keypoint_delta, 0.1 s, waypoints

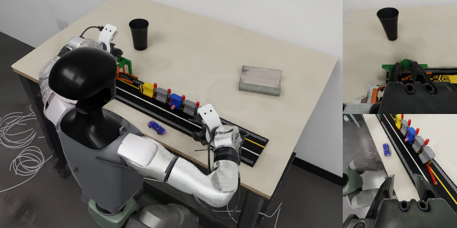R 88 837 693, -39 65 64, 85 0 52, 41. L -201 803 1065, 43 63 65, 84 0 -55, 18. Camera 923, 0 73 68, 100 0 0

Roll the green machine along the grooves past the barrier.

R499500500497500497504500502 L500500500485500510515500490
